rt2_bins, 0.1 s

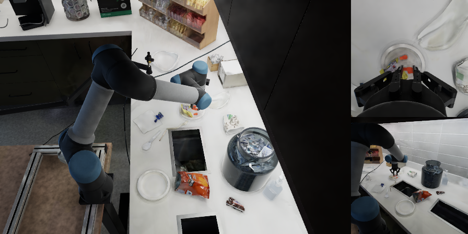R 494 455 43, -1 0 -100, 93 -37 -1, 29. Camera 327 -510 1128, 4 64 -77, 100 -4 1

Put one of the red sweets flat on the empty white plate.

0 116 122 132 128 128 118 254
